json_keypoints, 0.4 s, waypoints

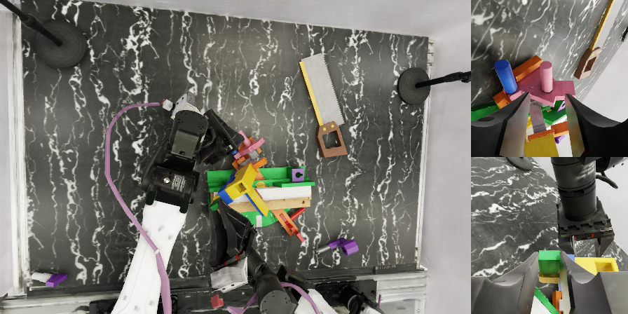R 311 116 164, 77 64 0, 55 -67 50, 21. L 459 73 90, 40 -58 -71, 44 -56 70, 37. Camera 458 179 723, -6 -18 -98, 2 -98 18
{"right": {"points": [218.7, 39.7, 163.3, 300.0, 129.9, 153.4, 322.6, 102.3, 174.1]}, "left": {"points": [410.4, 141.8, 175.5, 471.4, 56.8, 110.1, 446.2, 88.5, 70.2]}}

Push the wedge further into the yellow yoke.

{"right": {"points": [216.6, 38.4, 164.7, 291.2, 136.5, 148.5, 326.9, 93.2, 181.4]}, "left": {"points": [409.4, 140.8, 175.7, 471.6, 56.4, 110.5, 446.0, 88.9, 69.8]}}
